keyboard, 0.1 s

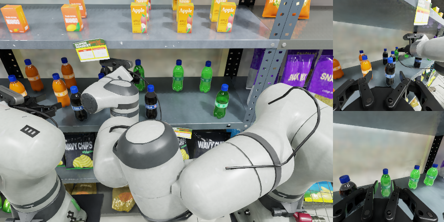R -143 537 905, 28 21 94, 96 0 -28, 50. L -412 540 694, 52 19 84, 85 -1 -52, 88. Camera 690, 1 64 77, 100 -2 0

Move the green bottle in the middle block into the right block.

R> r1 w5 L> d2 r1
